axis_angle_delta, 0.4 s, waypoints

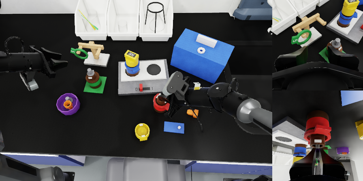R 299 -56 97, 35 64 -68, -88 47 -1, 7. L 408 326 166, 54 -58 -61, -74 -68 0, 41. Camera -9 4 697, 48 6 -87, 4 -100 -4

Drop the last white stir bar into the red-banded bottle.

right position: 0.5 0.0 0.2; rotation: 0.50 0.11 -0.86 1.8; gripper: 0.0
left position: 0.0 0.0 0.1; rotation: -0.12 -0.36 0.93 0.4; gripper: 4.2
